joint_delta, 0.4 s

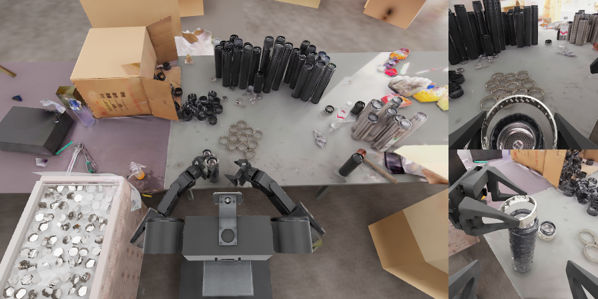R joints -13 27 33 -116 -36 13 42, 377 -31 255, 53 76 -38, 82 -58 0, 85. L joints 9 -25 -25 104 26 -17 -17, 434 70 240, 70 -70 -12, -71 -70 -7, 65. Camera -153 15 1311, 52 -1 -85, -1 -100 0

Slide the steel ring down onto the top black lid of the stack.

R500500500500500500500501 L498504502492498501506460
